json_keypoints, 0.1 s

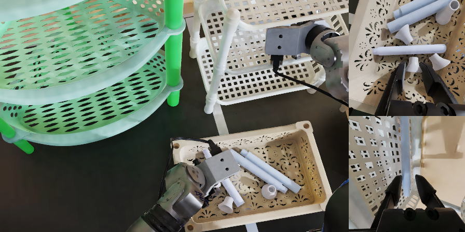R 450 -116 215, 80 17 -57, 59 -9 80, 28. L 200 76 24, 6 -46 -89, -97 -23 5, 29. Camera 41 207 848, 37 -9 -92, -22 -98 1
{"right": {"points": [353.9, -136.3, 284.0, 436.1, -113.7, 196.2, 464.4, -117.9, 234.7]}, "left": {"points": [192.3, 130.7, 130.7, 176.1, 70.3, 25.3, 223.6, 81.5, 23.0]}}

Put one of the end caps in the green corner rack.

{"right": {"points": [353.6, -135.0, 289.9, 436.7, -111.3, 202.9, 465.6, -116.0, 243.8]}, "left": {"points": [197.8, 137.2, 164.9, 198.7, 83.6, 57.1, 218.3, 87.9, 57.0]}}
